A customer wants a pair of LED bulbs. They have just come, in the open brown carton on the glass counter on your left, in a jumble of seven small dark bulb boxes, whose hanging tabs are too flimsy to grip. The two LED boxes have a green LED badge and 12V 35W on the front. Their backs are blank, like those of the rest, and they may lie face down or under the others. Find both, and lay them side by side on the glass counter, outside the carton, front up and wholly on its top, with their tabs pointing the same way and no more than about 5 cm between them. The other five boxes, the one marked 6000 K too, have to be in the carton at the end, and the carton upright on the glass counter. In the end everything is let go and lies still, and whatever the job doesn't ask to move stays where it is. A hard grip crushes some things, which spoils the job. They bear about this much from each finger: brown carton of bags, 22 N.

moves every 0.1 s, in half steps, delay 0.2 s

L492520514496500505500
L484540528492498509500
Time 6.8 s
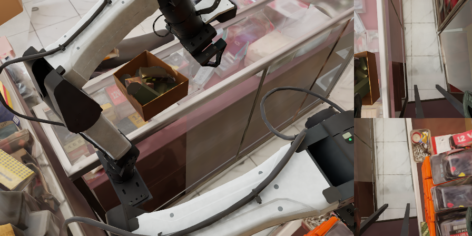C555 R567611294540588525554500416099 L516613377539589525554499416098

L468564549489500515500
L458578562486506518500
L448592575485514520500
L444602585482520521500
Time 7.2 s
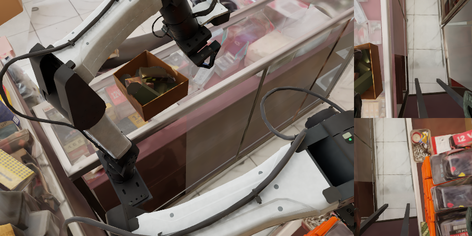C555 R567611294540588525554500416099 L512620383532592522557500418098

L445606587482528521494
L447604586483532519494
L449594591488532517495
L450584600493532517500
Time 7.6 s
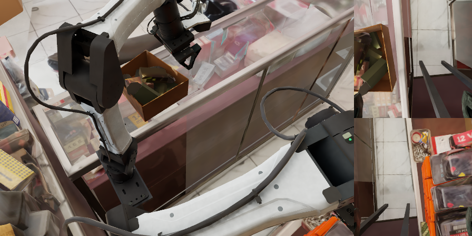C555 R567611294540588525554500416099 L501638398519598510554498416094

L445584607495530517500
L442582614496530520500
L437586610493528521495
L434590607490528522495
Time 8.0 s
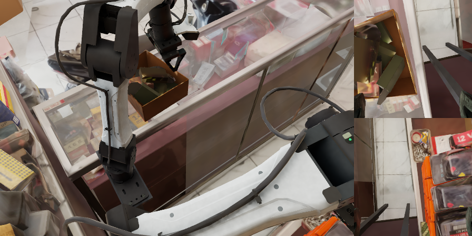C555 R567611294540588525554500416099 L492656412509600497544493410091

L436590597491526520500
L440588587494524519500
L457566560497520516500
L469544541502518512500
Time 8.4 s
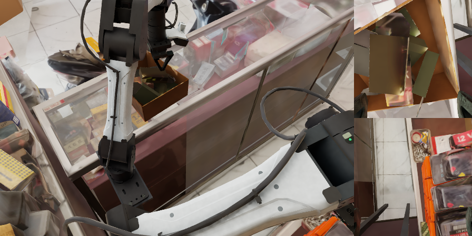C555 R567611294540588525554500416099 L482675430497599488533490406087

L484514526504514506500
L494498519506508502500
L495494517506504502500
L497494516
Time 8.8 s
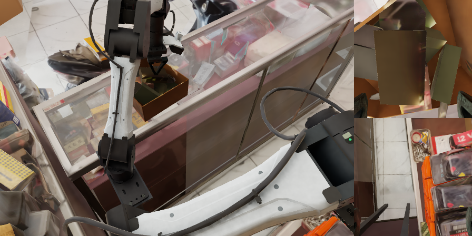C555 R567611294540588525554500416099 L479681431491599485527488404087

L497494516
L499494517
L499494517
L499494517
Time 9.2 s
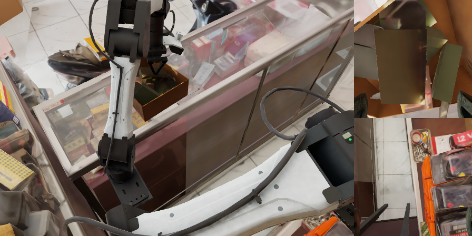C555 R567611294540588525554500416099 L478681431491598485526488404087

L499498513
L499500506
L498502504
hold
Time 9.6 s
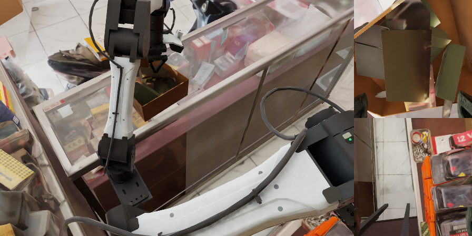C555 R567611294540588525554500416099 L479680433491599488526490404087

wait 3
L497508501498500499500
L496514500496498500500
L491528500490496502500
L489540500486496503500
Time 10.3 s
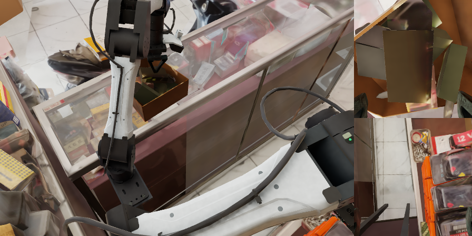C555 R567611294540588525554500416099 L478681434490599487526490404087

L487548494486496503500
L488552493488496503500
L492550479488496502500
L492552468488498502500
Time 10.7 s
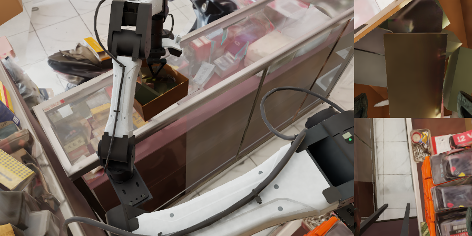C555 R567611294540588525554500416099 L477689434489597480527484405087

L494540469491498500500
L495532472491498500500
L498514488497500501500
L501504494500500500500
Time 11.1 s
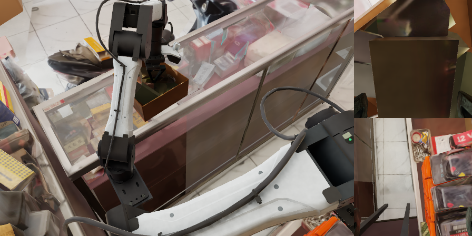C555 R567611294540588525554500416099 L476695433489597479528482406087

L500504491497500501463
L500504489496500500463
L500504489496500500483
L500504491497500501494
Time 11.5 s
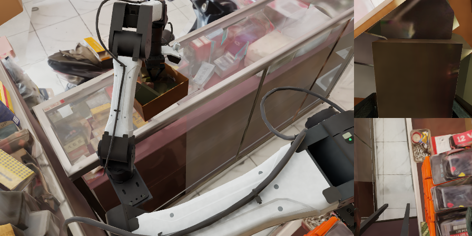C555 R567611294540588525554500416099 L476695433489597480528483405061

L501504492498500499494
L501504492498500499494
L496494483496498500504
L491484474
L487462479
L482440486502498501500
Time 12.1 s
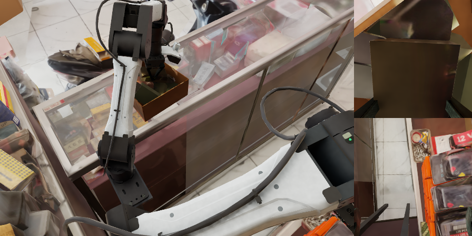C555 R567611294540588525554500416099 L476695433489597479528483405056

L478408490507498499500
L478386499514498497500
L482392496512500498500
L489412491507502499500
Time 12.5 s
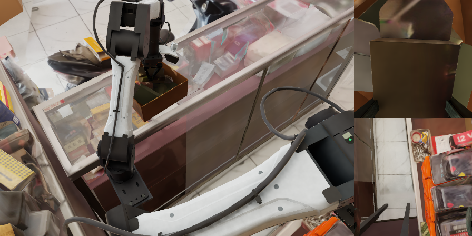C555 R567611294540588525554500416099 L474690430489597476529480406056

L495446496504502500500
L498466504507502499500
L499468508509502500500
L499468508509502500500
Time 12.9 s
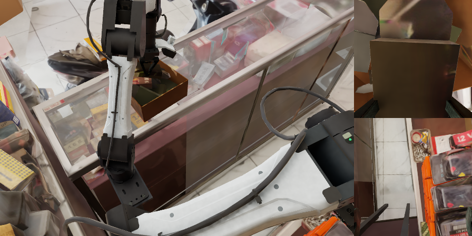C555 R567611294540588525554500416099 L472683427489596475529479407056

L500468509509500500500
L500468509509500500500
L500468509509500500500
L500468509509500500500
L500468509509500500500
L500472509509500500500
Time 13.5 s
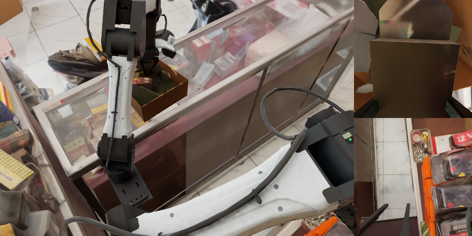C555 R567611294540588525554500416099 L472683427489596475528479406055

L499482506
L499494502
hold
hold
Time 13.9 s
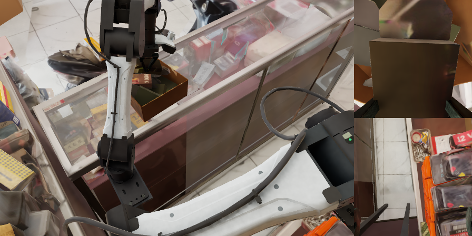C555 R567611294540588525554500416099 L472679429489597479528483405055

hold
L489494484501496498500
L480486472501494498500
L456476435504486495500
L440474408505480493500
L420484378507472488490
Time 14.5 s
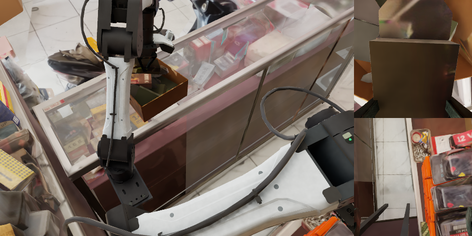C555 R567611294540588525554500416099 L468676425490598481531485406057

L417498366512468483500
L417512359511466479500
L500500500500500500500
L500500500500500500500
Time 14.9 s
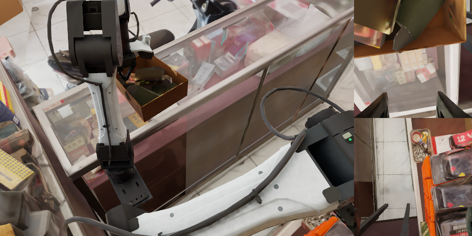C555 R567611294540588525554500416099 L453671408495599490546493411047

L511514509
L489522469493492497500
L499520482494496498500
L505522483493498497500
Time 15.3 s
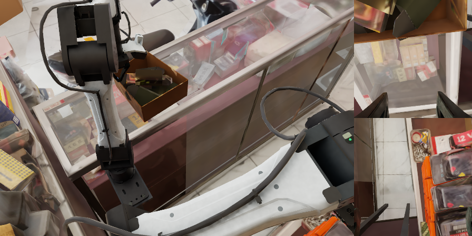C555 R567611294540588525554500416099 L451668407495600494547497412047

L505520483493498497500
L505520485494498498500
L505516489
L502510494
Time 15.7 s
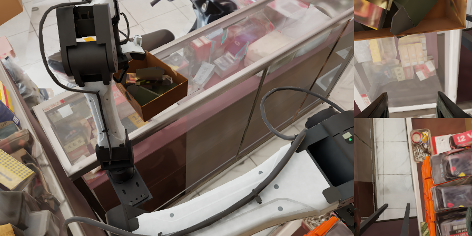C555 R567611294540588525554500416099 L451669406495600492547495412047

L503506499
L503504499
L503504499
hold
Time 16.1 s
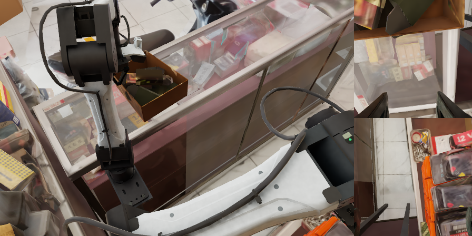C555 R567611294540588525554500416099 L451670405495600492548495412047

hold
hold
L516506518501508498540
L530510537501514498540
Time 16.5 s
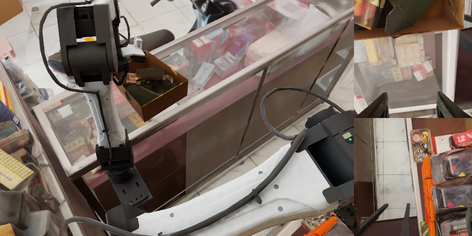C555 R567611294540588525554500416099 L451670405496600492548495413047

L557528564498528499518
L582542588496540498500
L600556600494550498500
L606564603495554496500
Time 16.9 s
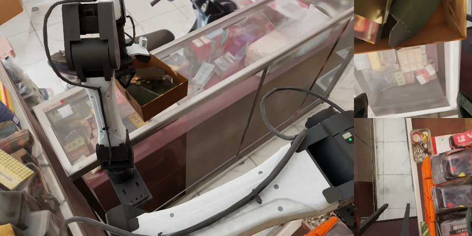C555 R567611294540588525554500416099 L456673410496599491542494409086

L589564591497548497500
L569560576500542496500
L534548541499528497500
L512540512496518498500
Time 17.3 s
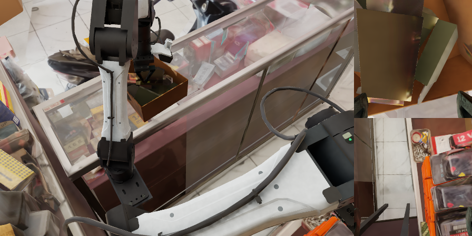C555 R567611294540588525554500416099 L472685426495599488517489402086

L503522503498512499500
L500514500498508499500
L500514496496508500500
L502514494496508500500
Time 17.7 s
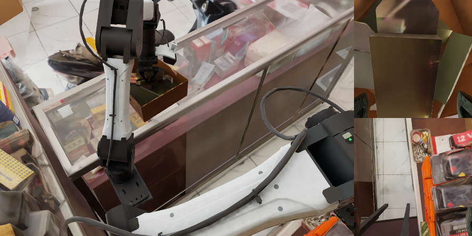C555 R567611294540588525554500416099 L474688428495599490512491401086

L504514495496506500500
L504514495496506500500
L504514495496506500500
L504514495496506500500
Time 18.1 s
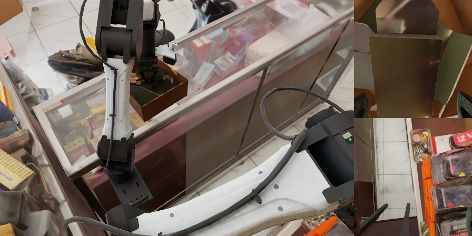C555 R567611294540588525554500416099 L474688428495599490511491401086

L502512494496506500500
L502510496
L501506498
hold
hold
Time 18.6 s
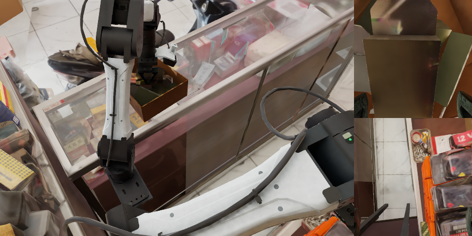C555 R567611294540588525554500416099 L473690427495599488509489401086

hold
hold
L504502506499500502500
L510504511498502504500
L512514518
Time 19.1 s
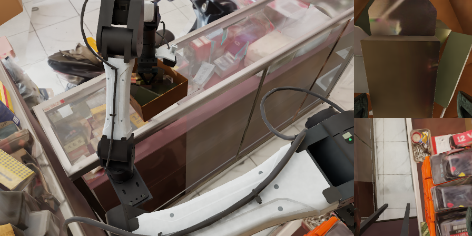C555 R567611294540588525554500416099 L473690427495599488509489401086

L512516523505504504500
L502522510504502506500
L494526498501500507500
L491510500502498505500
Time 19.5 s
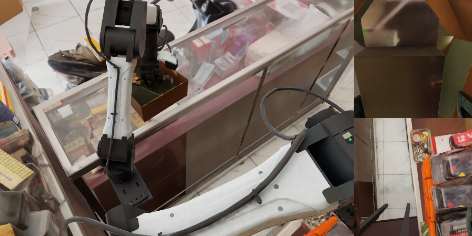C555 R567611294540588525554500416099 L475695428494599486507487401086

L492498503502498505500
L492492508504498506464
L492492508504498506464
L494494508504498506483
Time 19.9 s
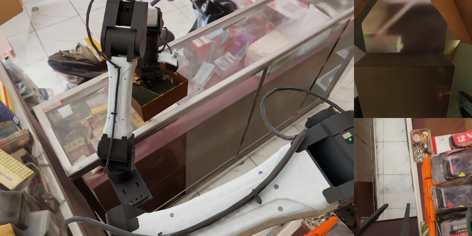C555 R567611294540588525554500416099 L475696428494599486507487401067

L494492508505498504495
L494492508504498506495
L495492507503498503495
L497476512506498502506
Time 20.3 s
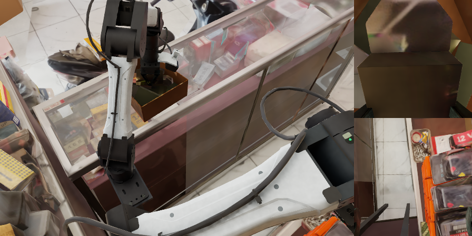C555 R567611294540588525554500416099 L475696428494599487507487401055

L498460519508498501500
L494440519511498500500
L491422516512498498500
L479414493507498499500
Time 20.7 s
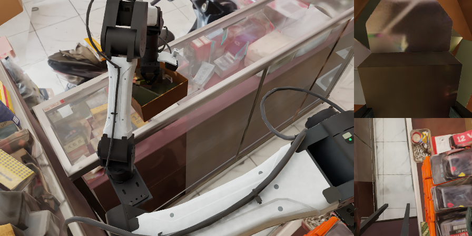C555 R567611294540588525554500416099 L474695429492599487508487401055

L468410478507498499500
L462426477507500499500
L462452472
L476476479
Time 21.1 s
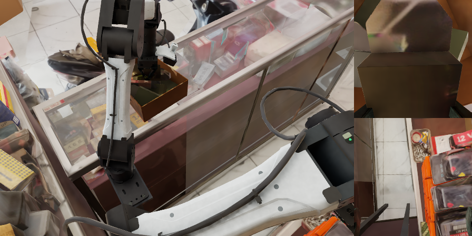C555 R567611294540588525554500416099 L471684426492599488510489401055

L491486485498506499500
L497484492
L497484492
L497484492
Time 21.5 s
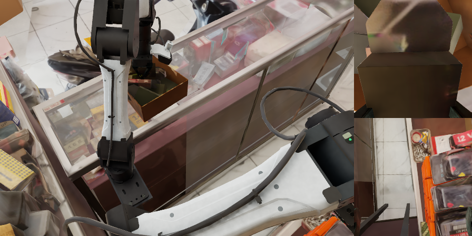C555 R567611294540588525554500416099 L469684425491599488509489401055

L497484492
L497484492
L497484492
L498486495
L497488497
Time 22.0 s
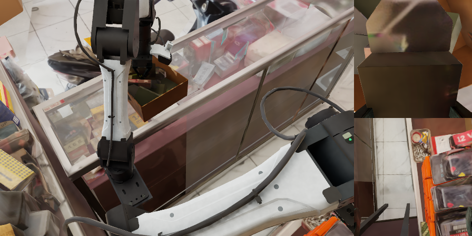C555 R567611294540588525554500416099 L469683424491599487508488401055

L497492497
L497496497
hold
hold
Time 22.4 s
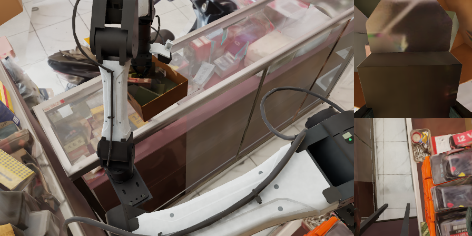C555 R567611294540588525554500416099 L469682424492599488507489401055

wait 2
L489500484503494499500
L476500470503488499500
L452498440506476496500
L437498420509464495500
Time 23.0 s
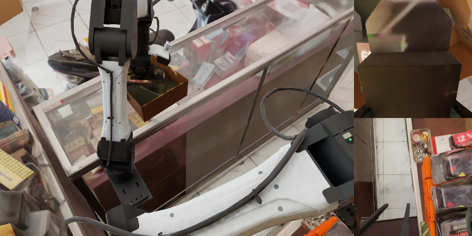C555 R567611294540588525554500416099 L467682420492599486509487401055

L420498393509452493500
L416500387513444490500
L415504389514442489500
L419506395514444489500
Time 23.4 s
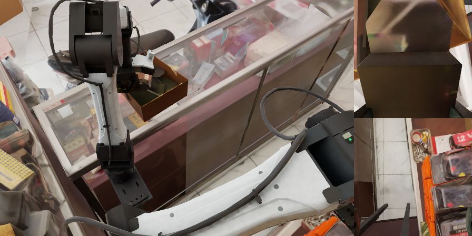C555 R567611294540588525554500416099 L454681405495599490527491404055

L437528414510454487500
L452550429506464487500
L485594450498480484500
L508624462492492483500
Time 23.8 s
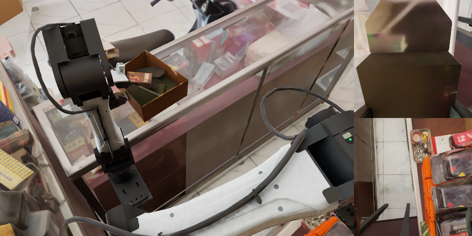C555 R567611294540588525554500416099 L439683386500600496556496417055

L522636479489502484500
L527632483489504486500
L517602496495504491500
L514580502499504493500
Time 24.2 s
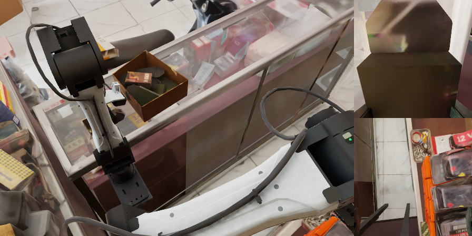C555 R567611294540588525554500416099 L436701381504600495561494421056

L509550510502502494500
L507532514504502495500
L507516514
L509512510
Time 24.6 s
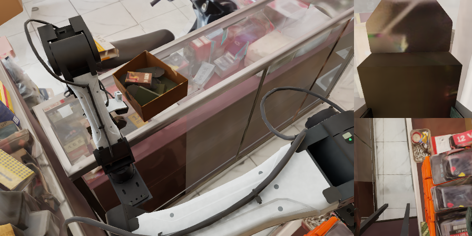C555 R567611294540588525554500416099 L436711383503600497561496421056

L510512507500502496533
L509512508500502496533
L508512506500502496517
L508512506
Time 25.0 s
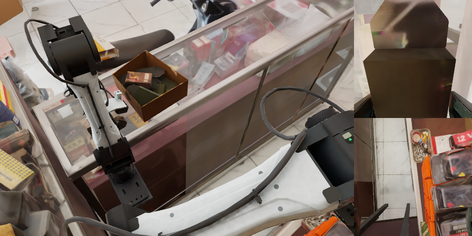C555 R567611294540588525554500416099 L436712383503600498561497420079

L508512506
L507512505
L505508509
L502502512
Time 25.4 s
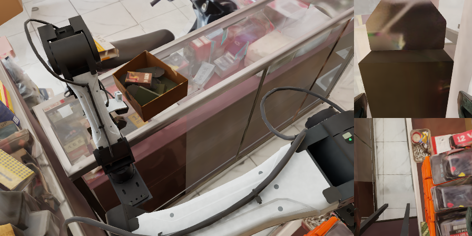C555 R567611294540588525554500416099 L436712383504600497560495421088

L500500511
L499498508
L498500504
hold
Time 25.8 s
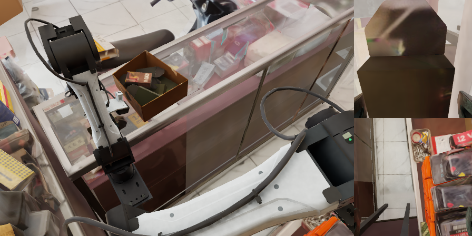C555 R567611294540588525554500416099 L437713384505600498560495420088

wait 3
L493478512506500502500
L484456526509500504500
L493418545512506507500
L506386557516512509500
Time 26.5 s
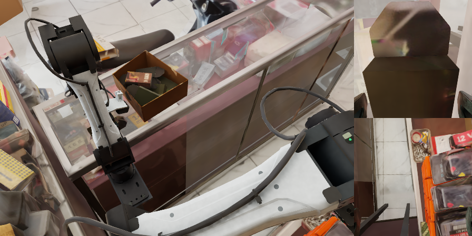C555 R567611294540588525554500416099 L436712385505600498560496420088

L531368574515522511500
L547362582512526512500
L569400593503532512500
L578436597496536514500
